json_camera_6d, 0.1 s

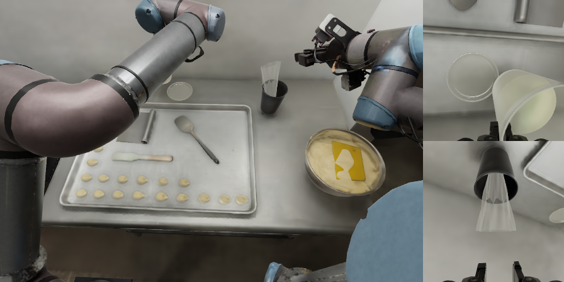R 270 -253 663, -37 -29 88, -89 39 -24, 30. L -156 -336 866, -22 32 92, -98 -11 -19, 8. Camera 752, -1 -53 -85
{"right": {"position": [0.270, -0.253, 0.663], "rotation": [0.275, 0.871, 0.407, -0.886, 0.394, -0.244], "gripper": 0.030}, "left": {"position": [-0.156, -0.336, 0.866], "rotation": [-0.038, 0.940, -0.339, -0.975, -0.109, -0.192], "gripper": 0.008}}

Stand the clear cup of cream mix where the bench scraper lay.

{"right": {"position": [0.269, -0.253, 0.664], "rotation": [0.275, 0.871, 0.407, -0.886, 0.394, -0.245], "gripper": 0.030}, "left": {"position": [-0.156, -0.337, 0.865], "rotation": [-0.038, 0.941, -0.335, -0.976, -0.107, -0.189], "gripper": 0.007}}
